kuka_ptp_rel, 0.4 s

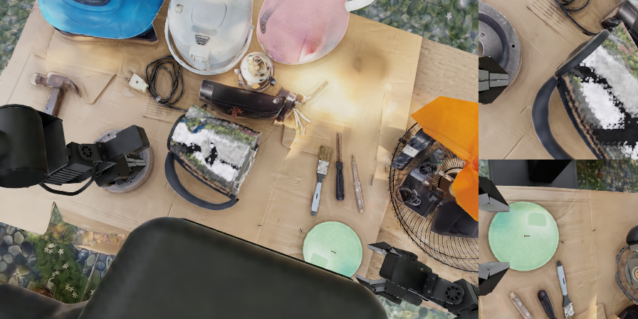R joints 45 -58 1 -120 6 11 49, 182 -265 109, 4 52 -85, 100 -9 0, 61. L joints 130 99 69 -122 56 23 13, 212 289 75, 25 -28 -93, -73 -68 0, 2. Camera 158 17 942, 17 6 -98, 34 -94 0

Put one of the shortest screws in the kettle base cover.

R: GRIP(61.6)
L: PTP_REL {A1 3.35, A2 3.66, A3 -0.35, A4 8.62, A5 3.49, A6 -8.16, A7 1.48}
L: GRIP(0.0)
